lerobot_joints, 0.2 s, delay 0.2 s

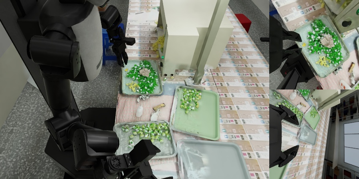R joints 4 -7 -47 -129 31 47 92, 376 -449 234, 75 30 -58, 36 -93 -1, 92. L joints 44 36 14 -153 21 86 -14, 171 293 54, 22 -14 -97, -49 -87 1, 29. Camera 263 -695 913, -1 66 -75, 100 2 0
{"right_j1.pos": 3.6, "right_j2.pos": -7.2, "right_j3.pos": -46.9, "right_j4.pos": -128.5, "right_j5.pos": 31.2, "right_j6.pos": 47.1, "right_j7.pos": 92.0, "right_grip.pos": 100, "left_j1.pos": 44.0, "left_j2.pos": 36.4, "left_j3.pos": 14.0, "left_j4.pos": -153.3, "left_j5.pos": 21.2, "left_j6.pos": 86.4, "left_j7.pos": -14.2, "left_grip.pos": 31}

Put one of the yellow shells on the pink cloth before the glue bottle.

{"right_j1.pos": 3.6, "right_j2.pos": -7.2, "right_j3.pos": -46.9, "right_j4.pos": -128.5, "right_j5.pos": 31.2, "right_j6.pos": 47.1, "right_j7.pos": 92.0, "right_grip.pos": 100, "left_j1.pos": 42.6, "left_j2.pos": 35.9, "left_j3.pos": 12.5, "left_j4.pos": -152.1, "left_j5.pos": 20.9, "left_j6.pos": 86.5, "left_j7.pos": -13.2, "left_grip.pos": 30}
